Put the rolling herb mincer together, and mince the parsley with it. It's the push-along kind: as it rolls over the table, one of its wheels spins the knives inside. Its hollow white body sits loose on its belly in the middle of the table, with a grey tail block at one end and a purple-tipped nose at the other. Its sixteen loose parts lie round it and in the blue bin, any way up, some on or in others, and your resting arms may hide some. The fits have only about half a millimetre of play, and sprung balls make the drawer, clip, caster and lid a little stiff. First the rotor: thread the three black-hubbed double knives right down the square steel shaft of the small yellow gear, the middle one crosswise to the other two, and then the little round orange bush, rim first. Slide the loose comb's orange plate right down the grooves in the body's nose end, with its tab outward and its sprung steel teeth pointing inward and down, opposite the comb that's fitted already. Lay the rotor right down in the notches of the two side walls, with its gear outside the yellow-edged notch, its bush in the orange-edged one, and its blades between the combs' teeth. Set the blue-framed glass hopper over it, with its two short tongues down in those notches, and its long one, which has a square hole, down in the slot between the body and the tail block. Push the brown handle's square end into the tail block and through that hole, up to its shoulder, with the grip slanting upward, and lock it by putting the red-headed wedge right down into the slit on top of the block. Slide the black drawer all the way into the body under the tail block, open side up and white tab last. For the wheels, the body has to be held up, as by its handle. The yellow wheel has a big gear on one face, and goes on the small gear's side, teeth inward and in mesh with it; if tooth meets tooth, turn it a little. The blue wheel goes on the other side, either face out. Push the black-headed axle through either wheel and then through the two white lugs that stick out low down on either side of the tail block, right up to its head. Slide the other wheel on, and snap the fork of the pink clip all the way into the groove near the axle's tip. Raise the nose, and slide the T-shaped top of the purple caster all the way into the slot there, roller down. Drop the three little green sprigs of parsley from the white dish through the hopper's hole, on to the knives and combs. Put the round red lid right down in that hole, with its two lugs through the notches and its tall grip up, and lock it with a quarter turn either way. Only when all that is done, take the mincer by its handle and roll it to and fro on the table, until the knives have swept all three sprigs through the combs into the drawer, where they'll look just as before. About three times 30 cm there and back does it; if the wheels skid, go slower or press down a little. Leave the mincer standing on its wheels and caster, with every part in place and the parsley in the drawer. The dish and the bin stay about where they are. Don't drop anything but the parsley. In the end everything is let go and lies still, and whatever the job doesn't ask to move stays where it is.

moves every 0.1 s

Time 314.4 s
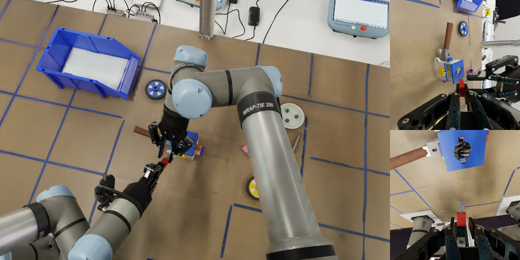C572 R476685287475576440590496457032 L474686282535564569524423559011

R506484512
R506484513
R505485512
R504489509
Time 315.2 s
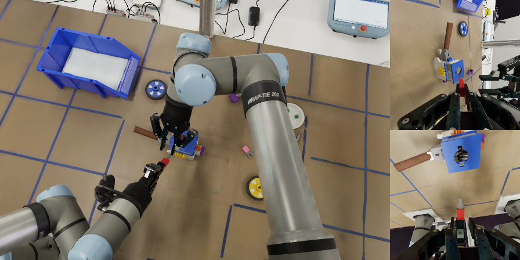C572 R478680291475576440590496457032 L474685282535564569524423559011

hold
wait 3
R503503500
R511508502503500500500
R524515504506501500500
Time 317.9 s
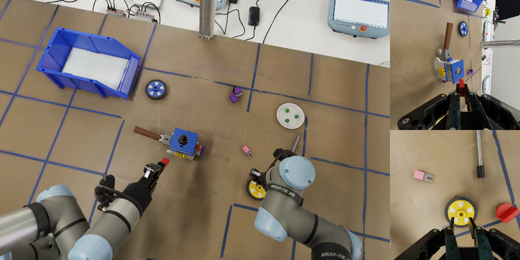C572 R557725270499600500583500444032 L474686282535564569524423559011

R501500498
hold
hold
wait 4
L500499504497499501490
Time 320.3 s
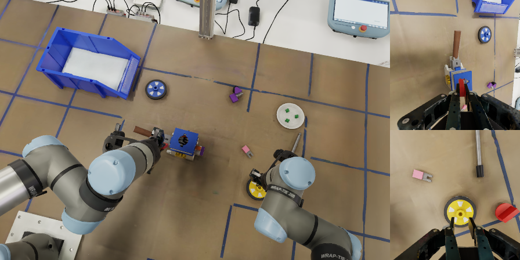C572 R557725270500600500583500444032 L473687298517591538531459586011

L500510518487498506490
L500512518487498506490
L499513518487498506490
L499514518487498506490
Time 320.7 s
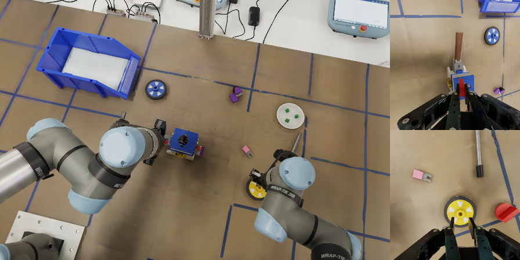C572 R557725270500600500583500444032 L473690302511595528531470590011

L499514517488498505490
L500512514490498504490
L500512513491498504490
L500512512491498504490
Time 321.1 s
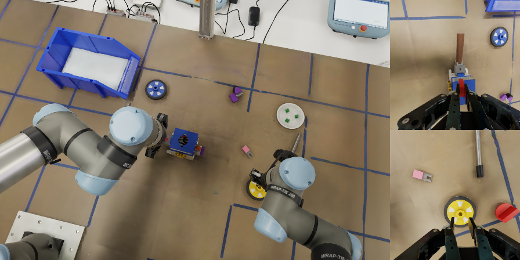C572 R557725270500600500583500444032 L472694306507598519530480593011

L500512511492499503490
L500511510492499503490
L500510510493499503490
L500509509494499503490
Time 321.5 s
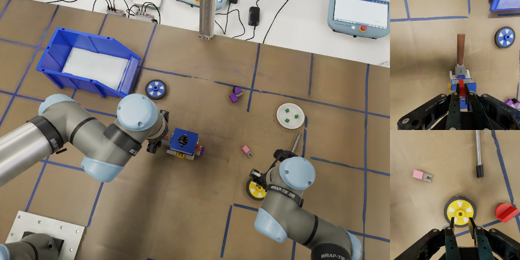C572 R557725270500600500583500444032 L472696308504599512530487595011

L500508508495499503490
L500508507495499502490
L500507507496499502490
L500506506496499501490
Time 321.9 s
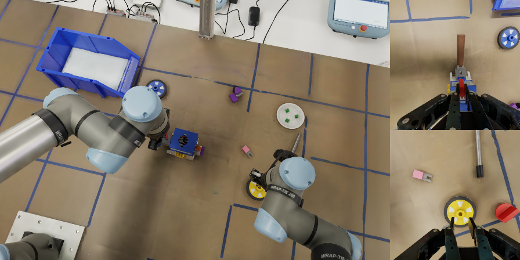C572 R557725270500600500583500444032 L472698310502600508529492595011

L500505505497500501490
L500505505497500501490
L500505504497500501490
L500504504
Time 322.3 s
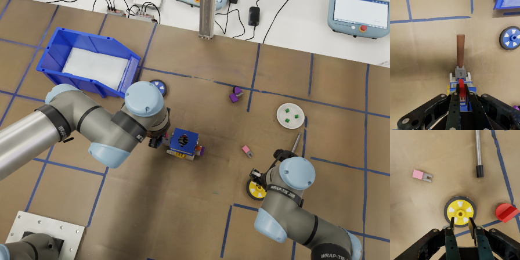C572 R557725270500600500583500444032 L472700311501600505529494595011

L500504504
L500503503498500501490
L500503503
L500503503498500501490
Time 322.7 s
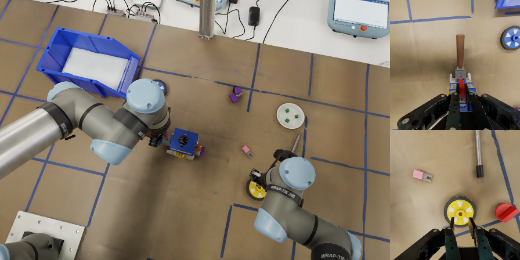C572 R557725270500600500583500444032 L472701312501600504529496596011

L500503503
L501503503498499501490
L501503503
L501503503
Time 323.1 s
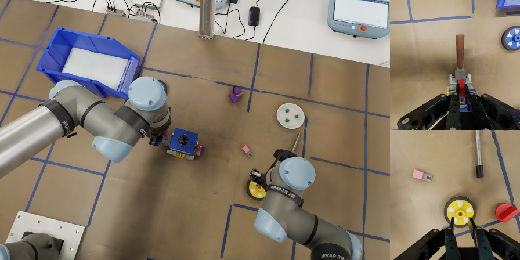C572 R557725270500600500583500444032 L472702312500600502529498596011

L500503503498500501490
L500503503
L500502503
L500501502
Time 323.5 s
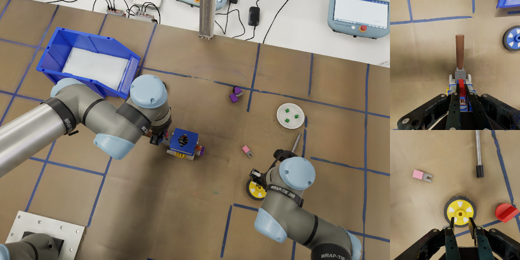C572 R557725270500600500583500444032 L472702313499600501529499596011

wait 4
L500503501
L500507501
L500507500
L500509500500499499490
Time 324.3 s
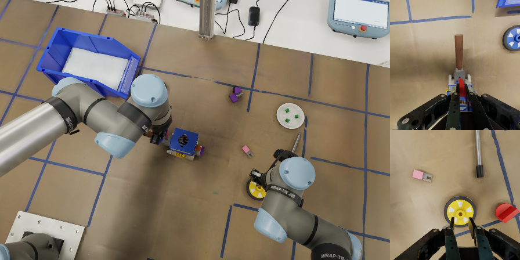C572 R557725270500600500583500444032 L472703313499600501529500596011

L500510499
L500509499
L500508499
L500507500
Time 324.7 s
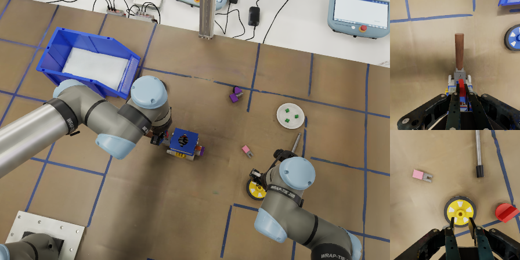C572 R557725270500600500583500444032 L472705313500600501528499596011

L500507500
L499506500
L499506499
L499506499
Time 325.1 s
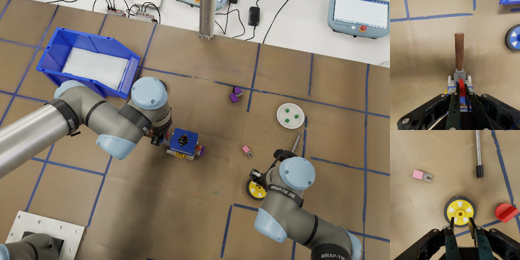C572 R557725270500600500583500444032 L472707313500600501528499596011

L500506499
L500506499
L500505499
L500505499
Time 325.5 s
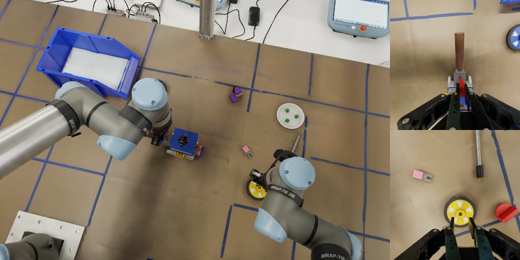C572 R557725270500600500583500444032 L472708313500600501528499596011

L500505499
L500505499
L500505499
L500504499
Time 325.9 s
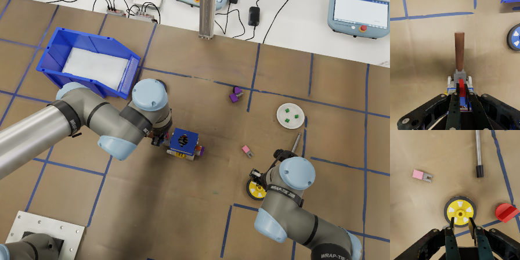C572 R557725270500600500583500444032 L472709313500600501528499596011

L500504499
L500504499
L500504499
L500505499
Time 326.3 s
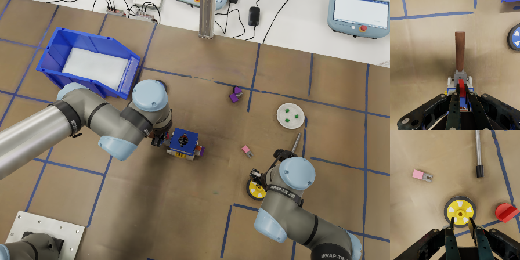C572 R557725270500600500583500444032 L472709313500600501528499596011

L500505499
L500505499
L500504499
L500504499
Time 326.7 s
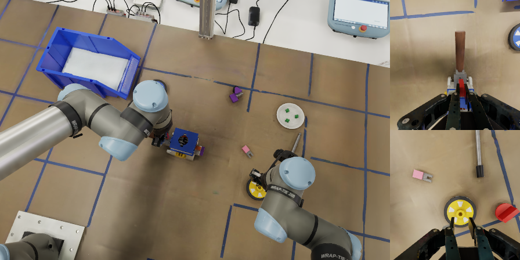C572 R557725270500600500583500444032 L472710313500600501528499596011

L500503499
L500503499
L500502499
hold
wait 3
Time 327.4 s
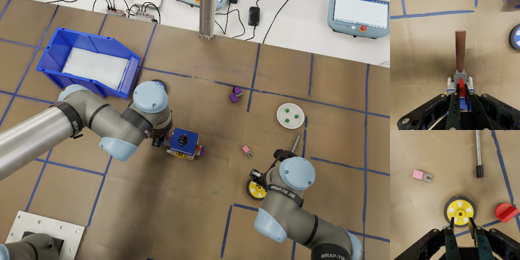C572 R557725270500600500583500444032 L472711313500600501528499596011

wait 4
L499502500
L499503500
L500505500
L500506501
L500506501
L500506501
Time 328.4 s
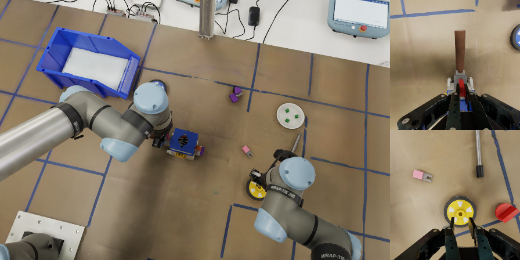C572 R557725270500600500583500444032 L472712313500600501528500596011

L500506501
L500505500
L500505500
L500505500
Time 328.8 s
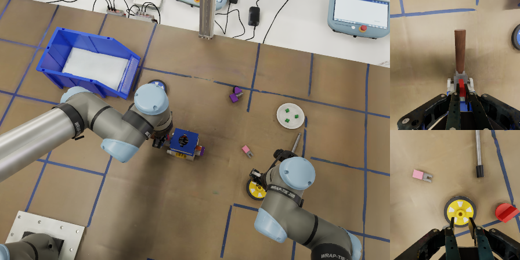C572 R557725270500600500583500444032 L472714313500600501528500596011

L500504500
L500504500
L500504500
L500504500
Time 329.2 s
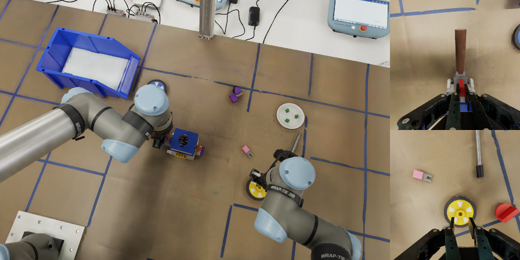C572 R557725270500600500583500444032 L472715313500600501528499596011

L500504501
L500504501
L500504501
L500504501
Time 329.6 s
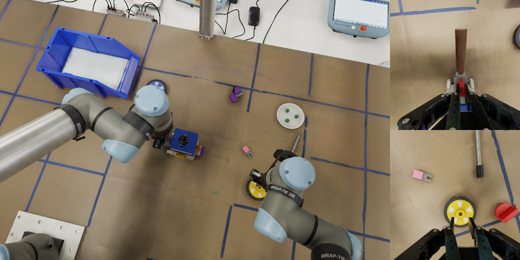C572 R557725270500600500583500444032 L472716313500600501528500596011

L500503500
hold
hold
hold
hold
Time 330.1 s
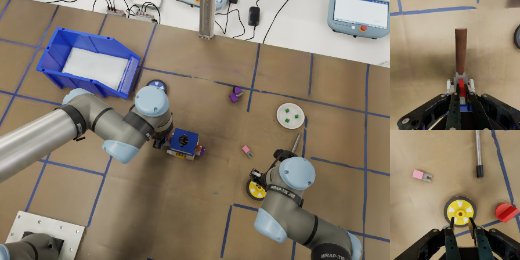C572 R557725270500600500583500444032 L472716313500600501528499596011

L500500500500500500520
L500500500500500500520
L500500500500500500520
L500500500500500500520
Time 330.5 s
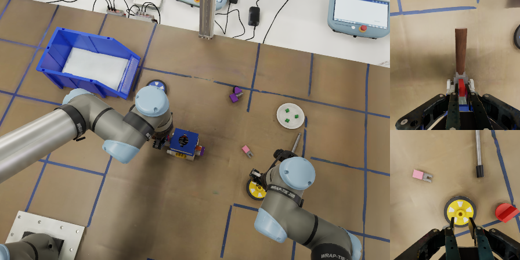C572 R557725270500600500583500444032 L472716313500600501528499596023

L500500500500500500516
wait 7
L500494500
L500488500
L500485500
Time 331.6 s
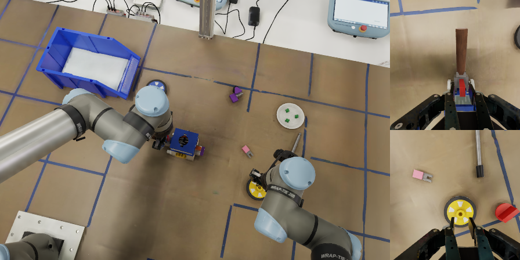C572 R557725270500600500583500444032 L472716313500600500528500596031

L501480501
L501478501
L501479501
L501477501
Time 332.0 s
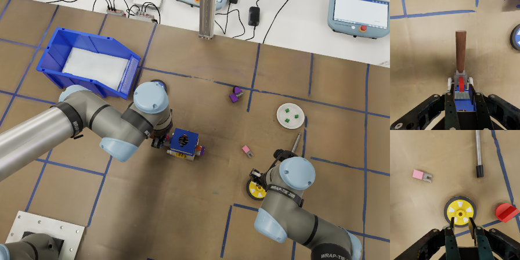C572 R557725270500600500583500444032 L472711313500600500528500596031

L500476500
L500478500
L500483500
L501488500
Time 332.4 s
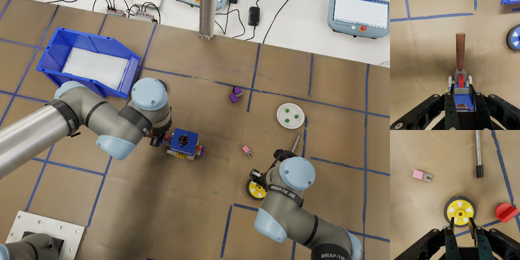C572 R557725270500600500583500444032 L472706313500600500528500596031

L501493501
L501495501
L501497501
L500497501
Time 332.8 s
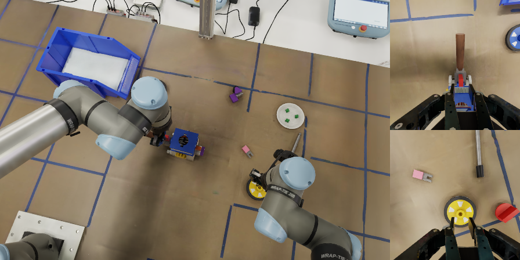C572 R557725270500600500583500444032 L472705313500600500528500596031

L500498500
hold
hold
hold
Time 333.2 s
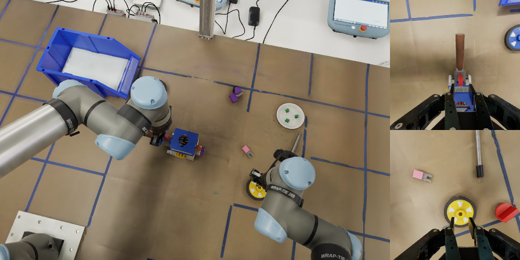C572 R557725270500600500583500444032 L472705313500600501528499596031

hold
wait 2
R500503500500507500510
R500505500500513500510
R500508500500519500510
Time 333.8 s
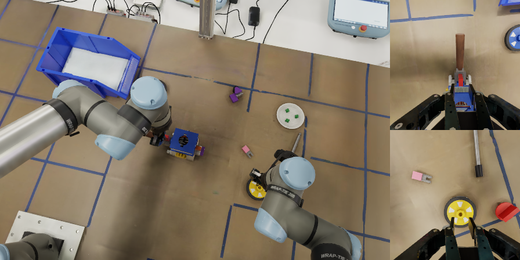C572 R557725270500600500581500441036 L472705313500600501528499596031

R500510500500522500510
R500510500500524500500
R500511499500525500500
R500514499500519500500
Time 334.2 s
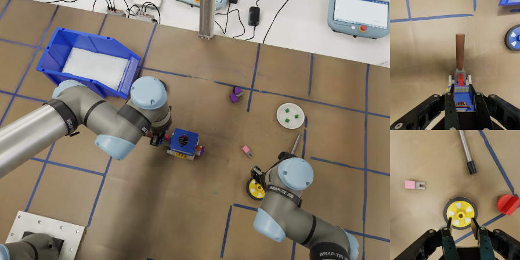C572 R557727270500600500568500426041 L472705313500600501528499596031

R500518499500513500500
R500516500500508500500
R500518500500504500500
R500520500
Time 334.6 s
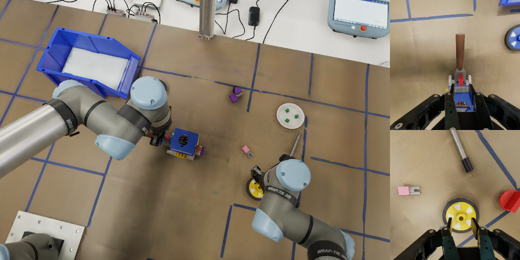C572 R557731270500600500561500421041 L472705313500600501528499596031

R500516500
R500513499
R500510499
R500508499
